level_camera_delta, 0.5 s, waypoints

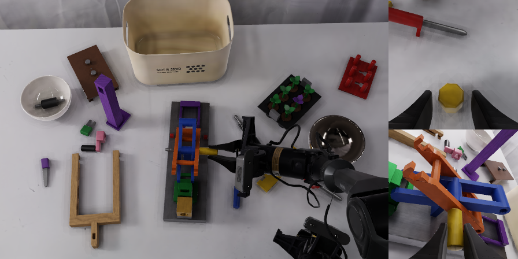R 45 889 397, -85 41 32, 4 -56 83, 15. L 255 942 235, 34 65 67, 89 0 -46, 36. Camera 968, 0 89 45, 100 0 0

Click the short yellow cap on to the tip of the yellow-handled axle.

R500500500500500500485 L505507509500501498499
